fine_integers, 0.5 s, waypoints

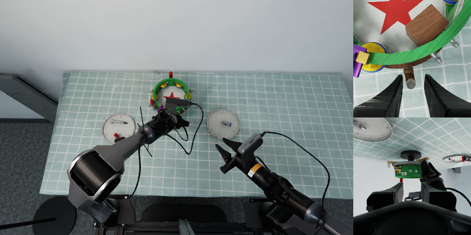R 223 -109 169, 69 59 -40, -65 76 0, 29. L 347 74 78, 40 -8 -91, -16 -99 2, 29. Camera 36 50 851, 39 1 -92, 2 -100 0
22275,-10905,16872,-7036,18888,4522,2928,34750,7372,7777,30139,-2361,6440,2851

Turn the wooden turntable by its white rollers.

22259,-10892,16874,-7033,18890,4523,3000,34631,7673,7445,30333,-2478,6404,2964
